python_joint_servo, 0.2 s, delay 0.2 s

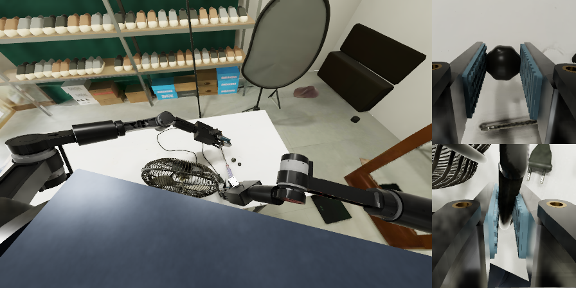R joints -28 63 -112 49 60 46, 316 28 94, 23 45 -86, 71 -68 -17, 10. L joints 28 52 -72 53 -32 -109, 582 60 77, 27 -74 -62, -94 -35 1, 25. Torso joints 324. Base. Head 13 54. Camera 108 13 728, 56 14 -81, 23 -97 0
right.servo_j([-0.489, 1.107, -1.956, 0.858, 1.054, 0.797])
right.gripper.move(0.010)
left.servo_j([0.487, 0.903, -1.250, 0.918, -0.562, -1.908])
left.gripper.move(0.025)
torso.move(0.324)
base.move(0.000, 0.000, 0.000)
head.move(0.231, 0.949)

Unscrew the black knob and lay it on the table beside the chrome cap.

right.gripper.move(0.000)
left.servo_j([0.543, 1.063, -1.076, 0.888, -0.534, -1.831])
left.gripper.move(0.014)
base.move(0.000, 0.000, -0.001)
